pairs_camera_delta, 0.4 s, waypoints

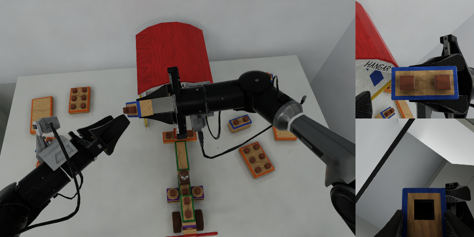R -67 -22 577, -98 12 17, 14 99 8, 31. L -123 10 547, 67 -63 40, 50 -2 -87, 81. Camera 772, 0 -51 -86

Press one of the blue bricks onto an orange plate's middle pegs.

R: position x=+0 y=+0 z=+0 grip=-31 | L: position x=+13 y=-11 z=+4 rotation rx=+0.9 ry=-0.5 rz=+0.5 grip=+13
